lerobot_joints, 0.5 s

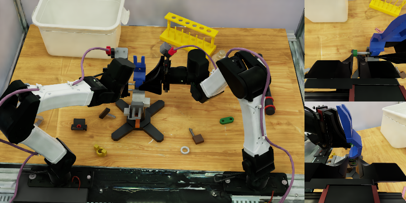R joints 32 113 49 64 -56 10, 302 56 144, 4 100 0, 98 -4 -18, 30. L joints -47 69 40 -9 -37 -25, 283 134 150, 87 -4 -50, -4 -100 0, 12. Camera -668 0 1199, 64 2 -77, 3 -100 0
{"right_j1.pos": 32.5, "right_j2.pos": 113.0, "right_j3.pos": 48.6, "right_j4.pos": 64.2, "right_j5.pos": -55.7, "right_j6.pos": 10.5, "right_grip.pos": 33, "left_j1.pos": -47.2, "left_j2.pos": 68.6, "left_j3.pos": 39.8, "left_j4.pos": -9.3, "left_j5.pos": -37.2, "left_j6.pos": -25.1, "left_grip.pos": 14}

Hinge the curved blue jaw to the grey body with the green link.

{"right_j1.pos": 32.5, "right_j2.pos": 113.0, "right_j3.pos": 48.9, "right_j4.pos": 64.2, "right_j5.pos": -55.7, "right_j6.pos": 10.5, "right_grip.pos": 0, "left_j1.pos": -47.7, "left_j2.pos": 69.4, "left_j3.pos": 40.8, "left_j4.pos": -9.7, "left_j5.pos": -37.7, "left_j6.pos": -25.6, "left_grip.pos": 0}
